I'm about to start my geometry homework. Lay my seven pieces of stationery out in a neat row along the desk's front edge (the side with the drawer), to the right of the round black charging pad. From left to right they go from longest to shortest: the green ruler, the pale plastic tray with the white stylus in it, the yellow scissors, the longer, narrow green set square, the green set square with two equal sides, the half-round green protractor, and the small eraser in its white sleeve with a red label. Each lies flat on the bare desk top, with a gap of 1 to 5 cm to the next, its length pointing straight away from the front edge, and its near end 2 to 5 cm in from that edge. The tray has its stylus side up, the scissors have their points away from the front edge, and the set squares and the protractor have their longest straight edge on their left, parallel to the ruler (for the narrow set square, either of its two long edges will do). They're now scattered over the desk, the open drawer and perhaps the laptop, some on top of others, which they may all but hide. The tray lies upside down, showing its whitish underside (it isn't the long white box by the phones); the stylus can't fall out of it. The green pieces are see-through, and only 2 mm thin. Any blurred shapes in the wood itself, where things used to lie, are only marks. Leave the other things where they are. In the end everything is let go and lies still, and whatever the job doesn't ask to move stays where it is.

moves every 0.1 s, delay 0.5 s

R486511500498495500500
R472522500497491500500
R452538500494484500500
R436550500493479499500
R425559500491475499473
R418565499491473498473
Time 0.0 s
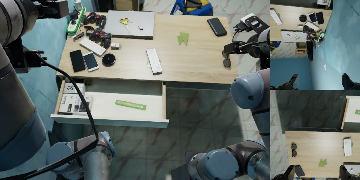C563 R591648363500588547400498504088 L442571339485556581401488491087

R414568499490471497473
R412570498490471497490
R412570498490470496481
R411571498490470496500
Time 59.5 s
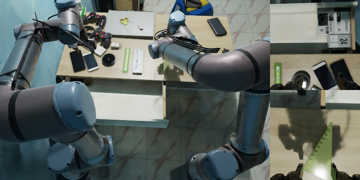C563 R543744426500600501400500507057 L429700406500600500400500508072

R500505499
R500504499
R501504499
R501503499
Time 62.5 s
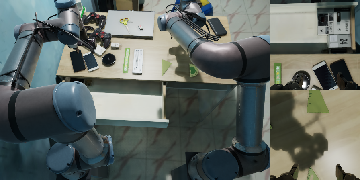C563 R562735459500600500414500551075 L429700406500600500400500508072

R504501508
R502500504
R501500502
hold
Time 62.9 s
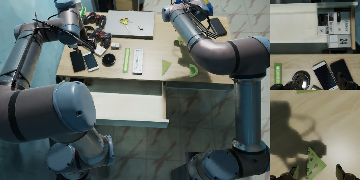C563 R569735471500600500423500564075 L429700406500600500400500508072

hold
hold
hold
hold
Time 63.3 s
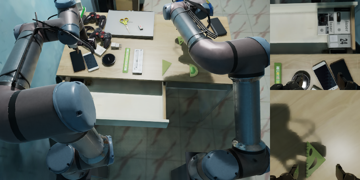C563 R570735473500600500424500565075 L429700406500600500400500508072

R500514499
R499529498
R499539498500499500500
R499545498
R499541498
R499535499
R499526499
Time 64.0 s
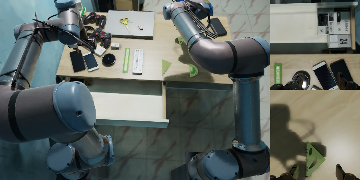C563 R570737474500600500424500565075 L429700406500600500400500508072

R499519499
R499513499
R499510499
R499507500
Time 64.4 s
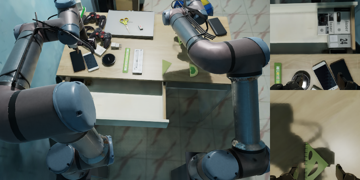C563 R570747473500600500424500565075 L429700406500600500400500508072

R499505500
R499504500
R499502500
R499502499
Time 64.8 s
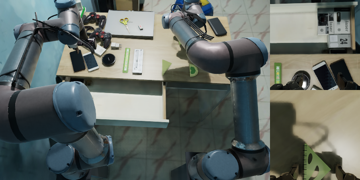C563 R570751473500600500424500565075 L429700406500600500400500508072

R499502499
R499502499
R500502499
R500502499
